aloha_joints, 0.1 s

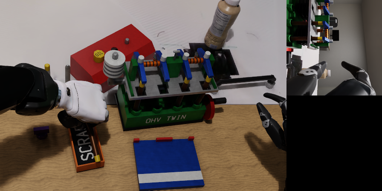R joints -10 -24 16 -7 -59 -8 -41, 426 -156 206, 82 57 0, 0 0 100, 26, tips -1 92 171, -1 139 178, -14 100 120, -32 100 119, -50 103 119. L joints -74 57 -94 5 34 -26 3, 435 196 73, 6 1 -100, 29 -96 1, 11, tips -1 105 161, -4 136 172, 7 102 116, 26 106 115, 44 111 111. Camera 6 217 759, 60 -17 -78, -7 -98 16
[-1.289, 1.001, -1.632, 0.084, 0.592, -0.447, 0.050, 0.11, -0.001, 0.105, 0.161, -0.004, 0.136, 0.172, 0.007, 0.102, 0.116, 0.026, 0.106, 0.115, 0.044, 0.111, 0.111, -0.169, -0.412, 0.278, -0.126, -1.026, -0.135, -0.724, 0.26, -0.001, 0.092, 0.171, -0.001, 0.139, 0.178, -0.014, 0.100, 0.120, -0.032, 0.100, 0.119, -0.050, 0.103, 0.119]

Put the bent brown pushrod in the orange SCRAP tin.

[-1.493, 0.863, -2.067, 0.291, 0.558, -0.453, 0.332, 0.00, -0.001, 0.104, 0.162, -0.004, 0.136, 0.172, 0.007, 0.102, 0.116, 0.026, 0.106, 0.115, 0.044, 0.111, 0.111, -0.169, -0.412, 0.278, -0.126, -1.026, -0.135, -0.724, 0.26, -0.001, 0.093, 0.171, -0.001, 0.138, 0.178, -0.014, 0.100, 0.120, -0.032, 0.100, 0.119, -0.050, 0.103, 0.119]
